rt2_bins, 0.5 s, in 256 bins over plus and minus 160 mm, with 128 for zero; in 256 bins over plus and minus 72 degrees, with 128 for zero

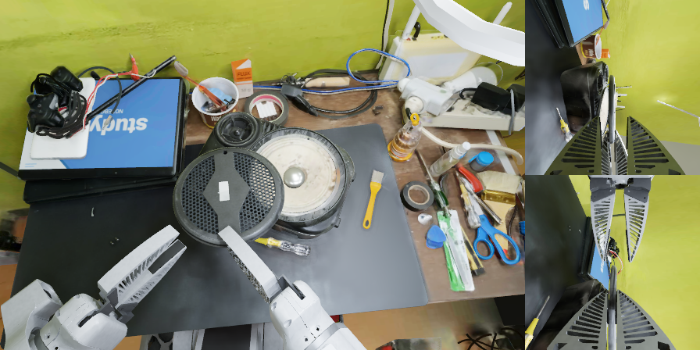R 482 -23 169, 74 66 -13, 15 2 99, 12. L 470 61 178, 78 -61 -13, 14 -4 99, 44. Camera 363 -97 652, 42 6 -91, 4 -100 -4

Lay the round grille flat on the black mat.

0 128 128 128 128 128 128 245 129 128 128 128 128 128 160
